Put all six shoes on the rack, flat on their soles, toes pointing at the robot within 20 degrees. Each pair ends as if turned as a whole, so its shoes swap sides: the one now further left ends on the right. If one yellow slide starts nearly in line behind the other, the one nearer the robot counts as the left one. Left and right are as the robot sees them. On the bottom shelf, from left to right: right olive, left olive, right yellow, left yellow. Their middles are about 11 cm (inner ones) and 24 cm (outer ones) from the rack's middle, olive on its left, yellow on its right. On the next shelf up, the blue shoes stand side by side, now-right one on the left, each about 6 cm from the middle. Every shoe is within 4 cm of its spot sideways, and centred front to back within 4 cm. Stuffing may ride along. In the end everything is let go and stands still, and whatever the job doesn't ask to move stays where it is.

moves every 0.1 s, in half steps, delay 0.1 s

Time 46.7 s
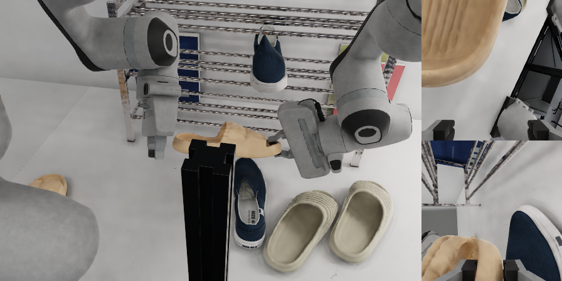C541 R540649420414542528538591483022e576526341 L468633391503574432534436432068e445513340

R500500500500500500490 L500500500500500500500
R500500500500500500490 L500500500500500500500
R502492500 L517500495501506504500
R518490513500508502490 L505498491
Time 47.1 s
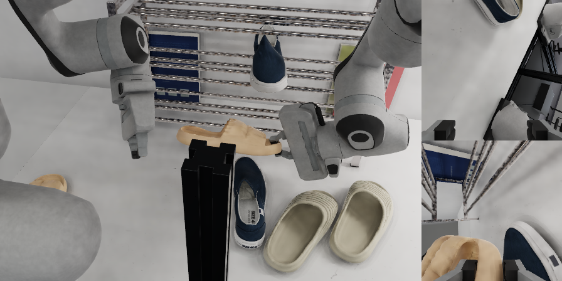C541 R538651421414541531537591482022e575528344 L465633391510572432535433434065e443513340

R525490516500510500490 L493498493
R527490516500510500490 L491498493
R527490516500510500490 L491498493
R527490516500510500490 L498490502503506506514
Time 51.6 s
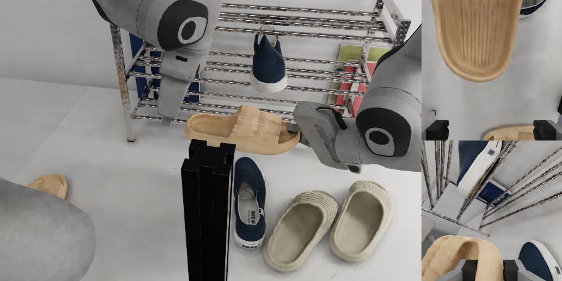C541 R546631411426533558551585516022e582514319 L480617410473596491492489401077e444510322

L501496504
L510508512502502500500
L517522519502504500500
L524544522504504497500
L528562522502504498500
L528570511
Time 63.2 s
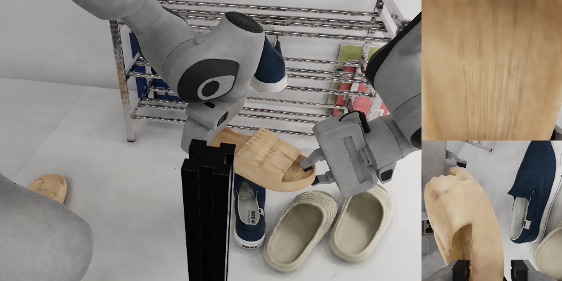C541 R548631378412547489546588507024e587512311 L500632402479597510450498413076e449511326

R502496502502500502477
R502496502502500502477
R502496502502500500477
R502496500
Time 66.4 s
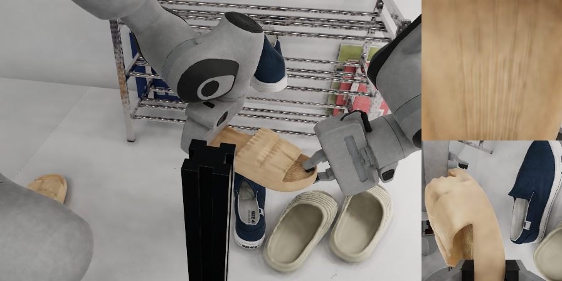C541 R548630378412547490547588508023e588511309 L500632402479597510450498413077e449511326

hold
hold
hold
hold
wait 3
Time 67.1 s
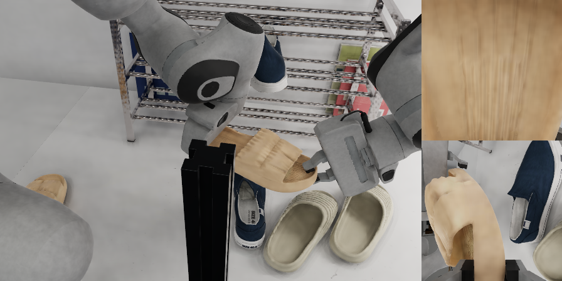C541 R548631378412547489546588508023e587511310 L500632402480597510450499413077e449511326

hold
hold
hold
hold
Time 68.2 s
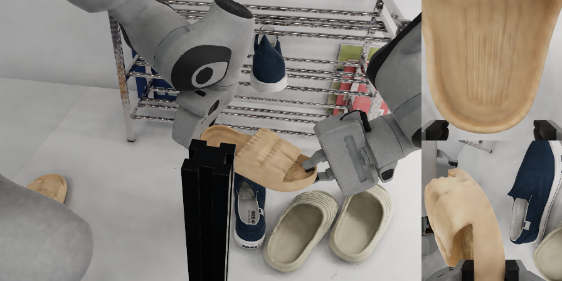C541 R548631378412547489546588508023e587512311 L493626403477597505457494410077e446510322

L454496479466458504500
L460504478464458502500
R497508517500502500490 L462508480464456500500
R496516535500506500490 L464508482461454498500
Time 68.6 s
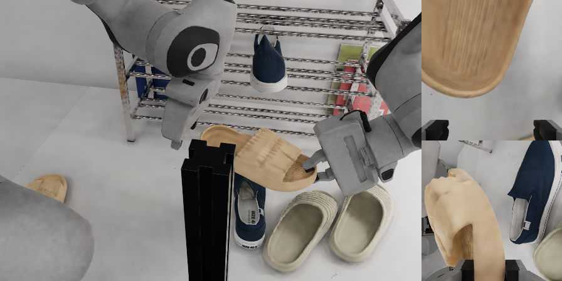C541 R548631378412547489546588508023e587512312 L485626398477596485475480405077e444510321

R494526560498510498490 L465508484461452496500
R491536579498512498490 L467510487461452496500
R489546591497516496490 L466510490463452494500
R488552597497516496490 L466508491463452494500
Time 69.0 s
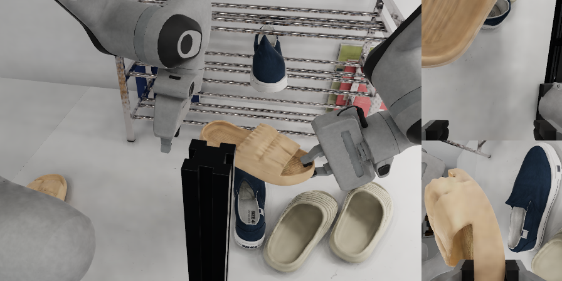C541 R548633386412547492547588506023e586514317 L479626394485593465495464407077e443510323

R486554598497518496490 L466504493462452492500
R486554596497518496490 L467502495462452490500
R484554596497520496490 L465500498462452488500
R483552594498522498490 L465498500461452486500
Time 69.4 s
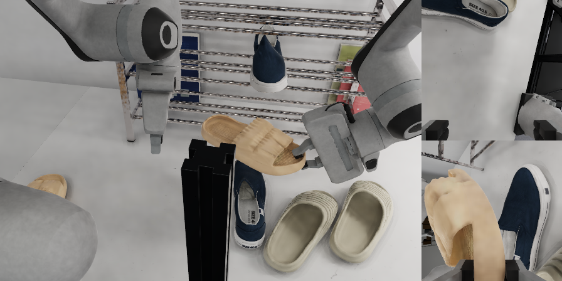C541 R547639398412548497548588502023e583518329 L472627391499586449513450414077e442510326

R481550594498526500490 L464498506461454484489
R482546596498530502490 L463496510461456482489
R482540596499540504490 L462496516460458480500
R482534598499546508490 L463496520460460476505
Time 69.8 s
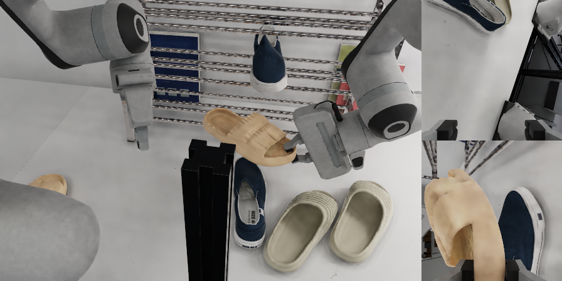C541 R544645410412546508546589495023e581523338 L465626390518576438527436428067e440511330

R487526591502552510490 L462496529459462474500
R494520584504554510490 L461496533459462472500
R504518574505554505490 L461496543459466470500
R511516567505556503490 L460494549458468468500
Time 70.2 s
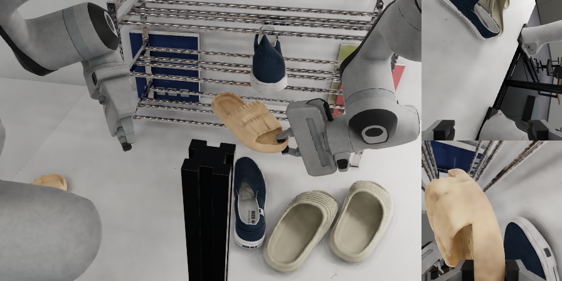C541 R542648423414541530538591485023e579527343 L459624391538562431532421447066e438513338

R520516559504556501490 L459494558458470467500
R525518555502556500490 L458496562456472465500
R531520550500556498490 L457496568457474463500
R534522547499556496490 L455498572457474463500
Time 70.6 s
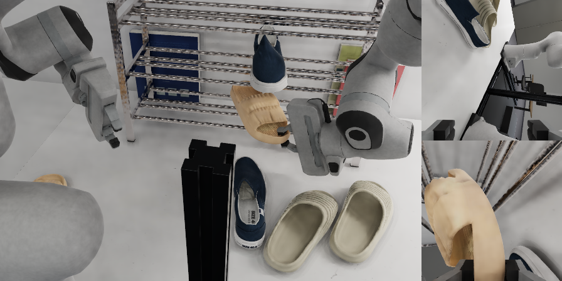C541 R546650431425538554530592477023e578529345 L452622396556542429526409468066e435518351

R534522545497556494490 L454498577459476460500
R534524543497556494490 L454498579459476460500
R525528540497546494490 L452498579460478458500
R518532535497534494490 L452500579462480458500
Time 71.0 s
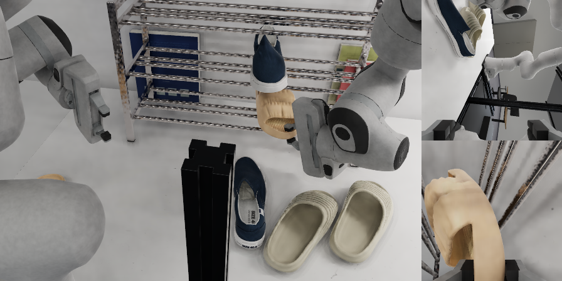C541 R551653437442538572523592470023e578530346 L446620404570518431513402488066e430526364

R509534529495522497490 L466502563474488468500
R504534524495514497490 L479506546484494478500
R501528516495508495490 L491504532492498487500
R498518511497506494490 L500496524494500491500
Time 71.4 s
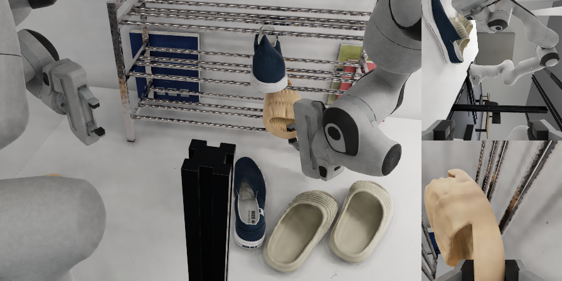C541 R553656441447538576521592468023e577533349 L441622410575503434503400499066e426534373

R499510506497506494490 L501492520497498492500
R499506504497506496490 L501496516497498494500
R498504502497506496515 L500502510
R498504500497506496515 L499504504
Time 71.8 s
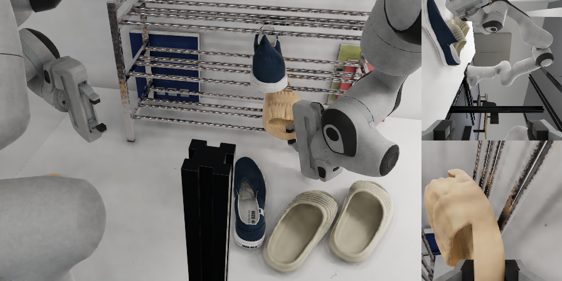C541 R553657441448539576521592467023e576534350 L442620412575501434500400499066e426535374

R498504500497504496515 L498504502
R498504498
hold
hold
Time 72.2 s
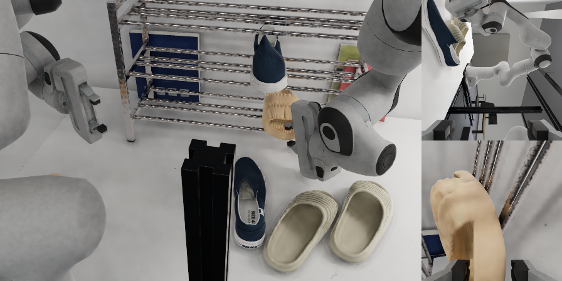C541 R552658442449540576522592466037e576534350 L441621412576499435500400501066e425537375

R504502499
R504500499
R513492484
R521482468
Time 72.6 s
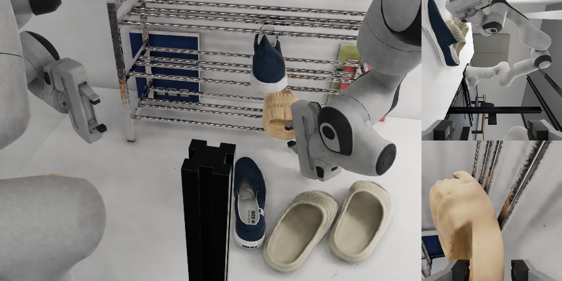C541 R553658442450541576522591466037e576533349 L441621412576499435500400501066e425537375

R518462448493494495540
R511440431486486490540
R489414425479476483526
R473396425472470480505
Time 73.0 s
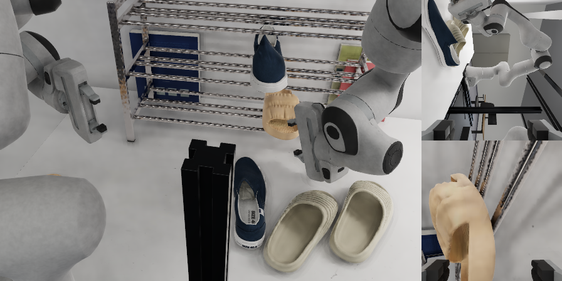C541 R555656437450548572529588462079e576530345 L441621412576499435500400501066e425537375

R459392426470468477500
R451400427469468475500
R451418423469468471500
R454434420470468468500
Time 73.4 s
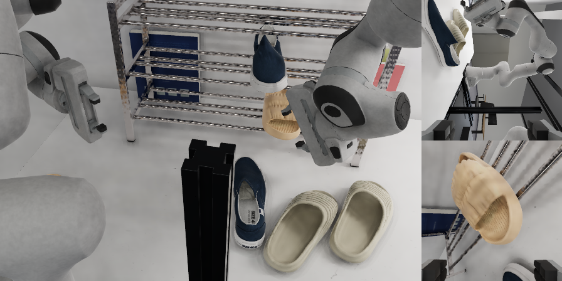C541 R549642430448565555548576455077e575522334 L441621412576499435500400501066e425537375

R459454416472468466500
R463468411476470464500
R466482404479470461500 L501502496
R467490398481472459500 L501502496
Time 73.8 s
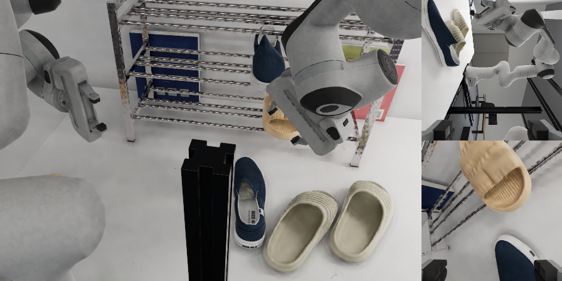C541 R542637421455581537568558456077e574517325 L441621413576500435500400500066e425536375

R466498396485470458500 L501502496
R467504398487470458500 L501502496
R469512398491470457500 L501502496
R471518399493470457500 L501502496
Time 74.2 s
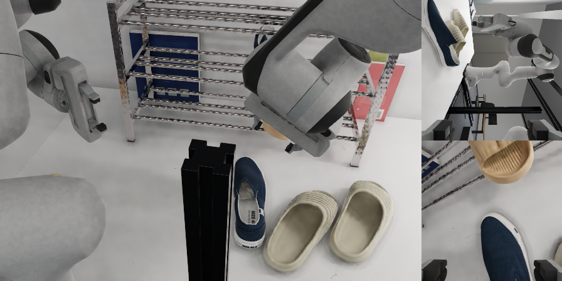C541 R534638410469592524586538465077e572516320 L441621412576500435500400501066e425536375

R474526403497470458500
R478530406500470462500
R492522428502480473500
R495522436504482477500
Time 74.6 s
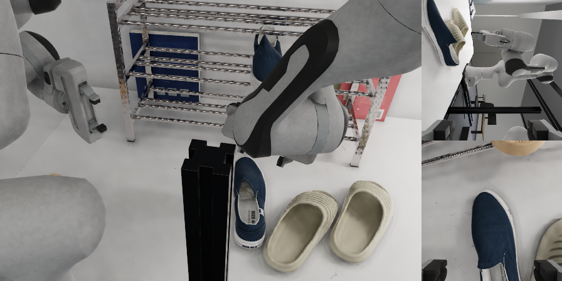C541 R528643399485597520596519479077e571515318 L441621412576499435500400501066e425536375

R499520443505482479500
R497522446505484479500
R498518452502488486500
R499520458502490488500
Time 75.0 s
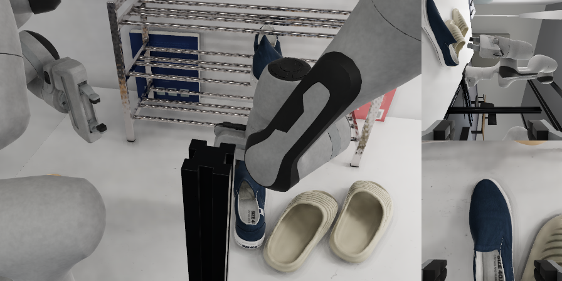C541 R525645394493597522599510488077e570515318 L441620412576499435500400501066e425536375

R502520463502490488500
R504522465502492488500
R505522467500494488500
R505524469500494488500
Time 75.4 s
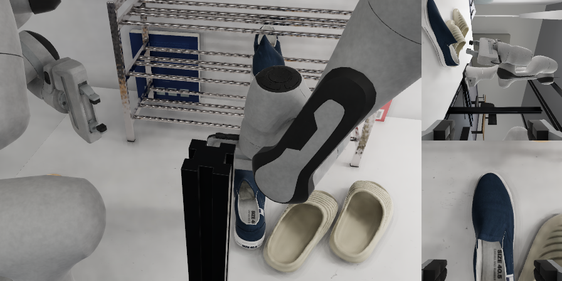C541 R524647391496597524600506494077e569515317 L441621412576500435500400501066e425536375

R505524471500494488500
R507524470500494488500
R508522474498496490500
R511518480499500492500
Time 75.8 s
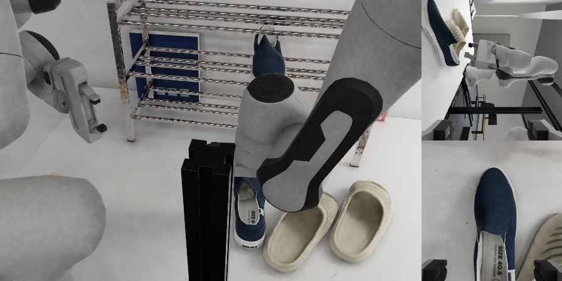C541 R522648388498597525600503498077e568515317 L442621412576500435500400501066e425536375

R514514486499500492500
R514512487499502494500
R514512487499502494500
R514510487499502494500
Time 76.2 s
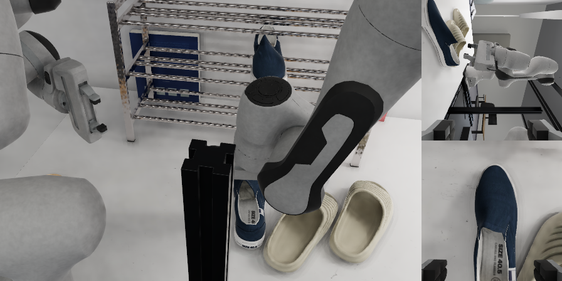C541 R523649388499597525600502498077e568516318 L442621412576500435500400501066e425536375

R512510488
R509506490
R505504493
R503502495
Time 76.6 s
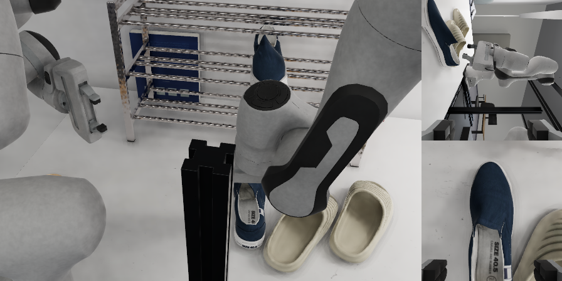C541 R524650386501597524600500497077e568516318 L442621412576500435500400501066e425536375

R502500498
hold
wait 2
R498514500
R496532501
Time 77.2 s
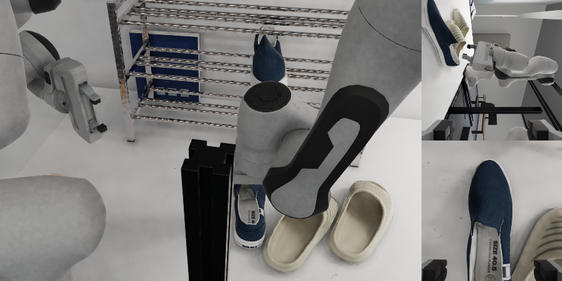C541 R524651386501597524600499497077e567516318 L442621412576500435500400501066e425536375

R494556501
R490574504
R489582508
R488582512
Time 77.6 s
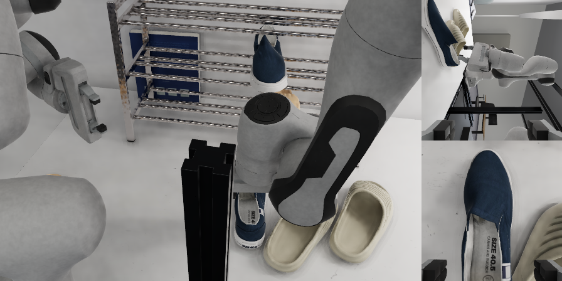C541 R525658384502597524600499497077e562519322 L442621412576500435500400500066e425536375

R487570516
R485558519
R485542519
R487532518
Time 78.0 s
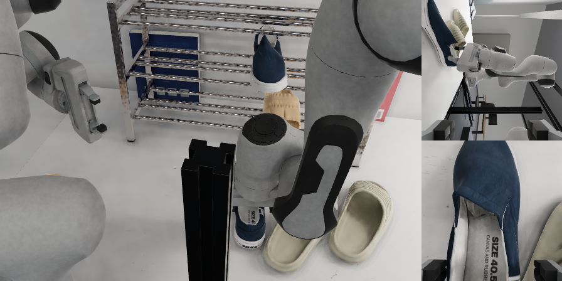C541 R525667384502597523600498497077e554524327 L442621412576500435500400500066e425536375

R489520516
R489512516
R488506514
R488504514
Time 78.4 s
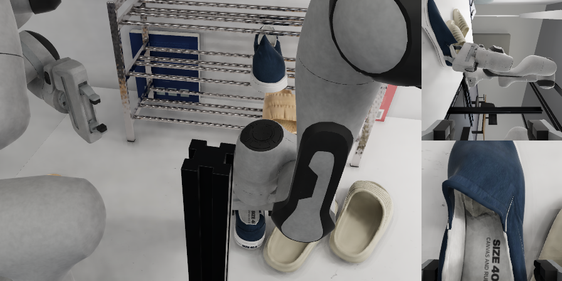C541 R525669385503597523600498497077e552526328 L442621412576500435500400500066e425536375

R490504512
R490504512
R491504510500500502460
R493504507500500502460
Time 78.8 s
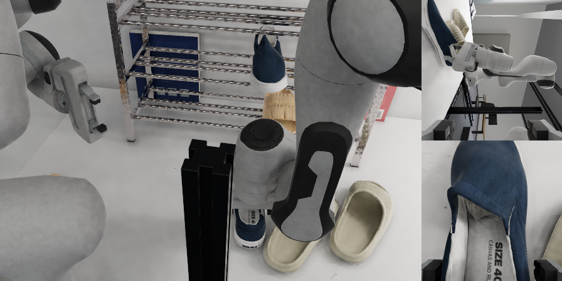C541 R524669386502597524600499497069e551526328 L442621412576500435500400500066e425536375

R495504505500500500460
R495504505500500500460
R495504505500500500460
R489476506
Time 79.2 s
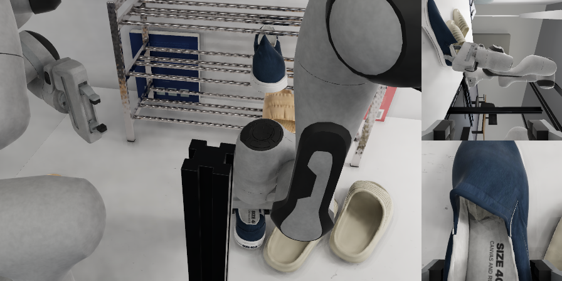C541 R524669386502597524600499497069e552526328 L442621412576500435500400500066e425536375

R481448509
R473422511500486500490
R471396511500472498490
R483384507499460496490
R495382505499452494490
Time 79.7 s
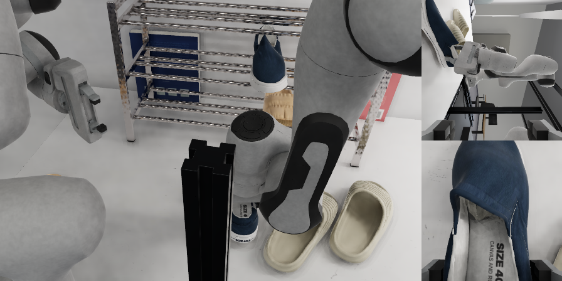C541 R517663388499597524600499507069e557524327 L442621412576500435500400500066e425536375

R504388499499448494490
R507398493499448494490
R510406486499446494490
R511412484499446494490
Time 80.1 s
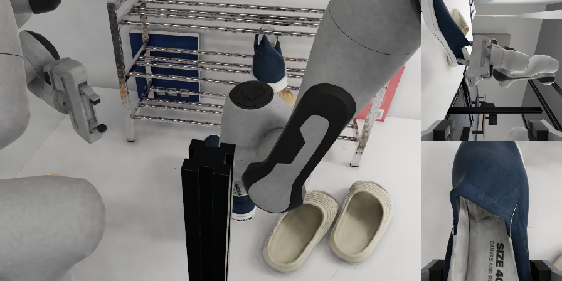C541 R514651391495597523594497533069e565519323 L442621412576500435500400500066e425536375

R511414484499446494490
R511416484499446494490
R511418484499444496490
R510418484501444496490
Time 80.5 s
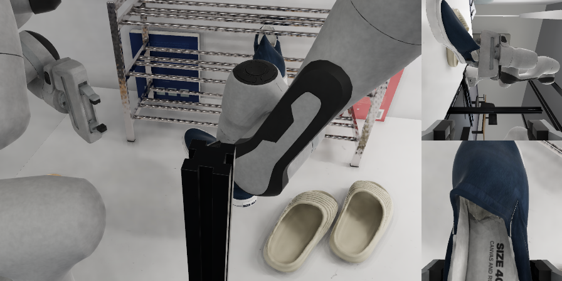C541 R512643393490597521582496557069e569516319 L442621412576500435500400500066e425536375

R508420487502444498490
R506422489500444498490
R503422491498444498490
R497424496498444500490
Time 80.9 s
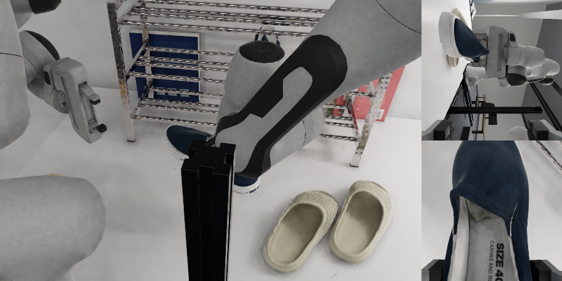C541 R510636393485597518563495577069e571514314 L442621412576500435500400500066e425536375

R488426502498444500490
R481428505498444502490
R469432509496442503490
R460434513495442505490
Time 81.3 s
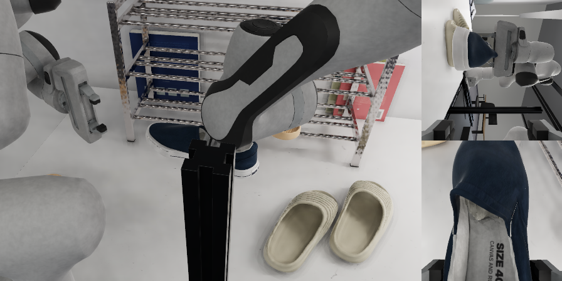C541 R507629396481597513540495591069e572513313 L442621412576500435500400500066e425536375

R454440516495446505490
R454450518495452505490
R458462515494460503490
R469474509492470503490
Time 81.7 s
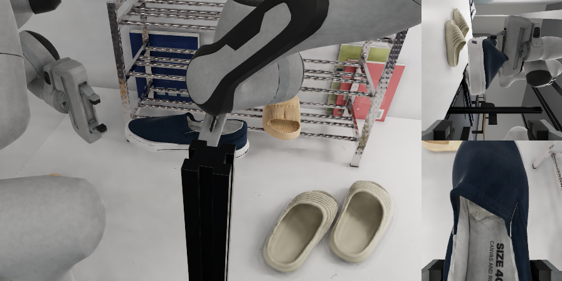C541 R500622400479597508518496598069e571514314 L442621412576500435500400500066e425536375

R473478507492474503490
R478478504493478505490
R480476501493480505490
R482474499495480505490
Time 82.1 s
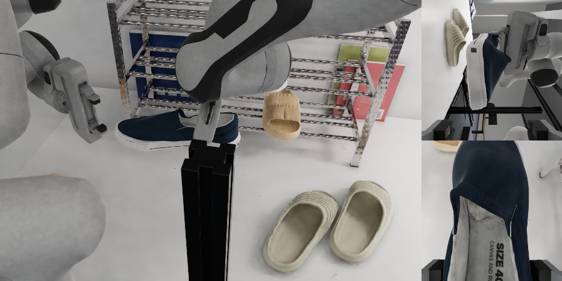C541 R496622403479598505509497600069e569515317 L442621412576500435500400500066e425536375

R483472497495482505490
R483472497495482505490
R483472497495482505490
R487472494495484505490
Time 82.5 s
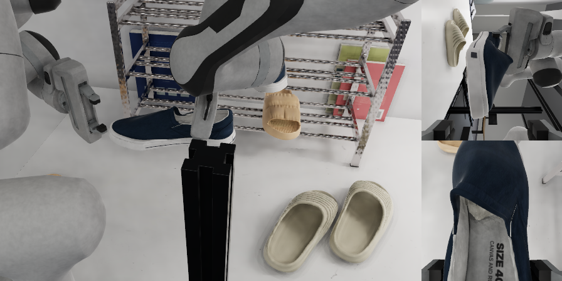C541 R494621404478598504504497600069e568516319 L442621412576500435500400500066e425536375

R493474493495488505490
R498476488495490505490
R500478488495490505490
R502476486495492505490
